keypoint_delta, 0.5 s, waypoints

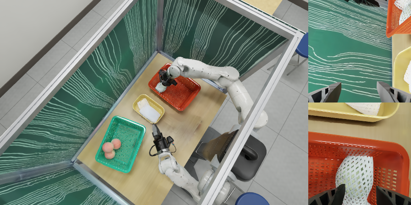R 77 1106 434, -27 96 -5, -80 -20 57, 31. L 6 1038 113, -30 18 94, 32 94 -8, 37. Camera 1296, 0 97 25, 100 -1 0

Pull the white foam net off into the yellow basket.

R531567502506515493447470560 L500500500498495500501504500
